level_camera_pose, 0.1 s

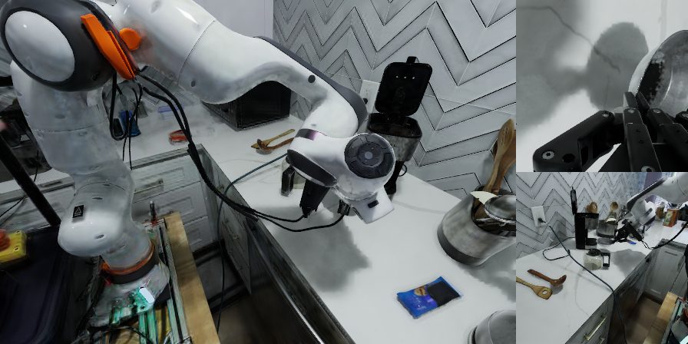R 245 424 478, 25 76 60, 32 -65 69, 5. Camera 515, -1 57 82, 100 2 0
R561606369525576560532435569005

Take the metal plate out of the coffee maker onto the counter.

R554609371525577559530436571000
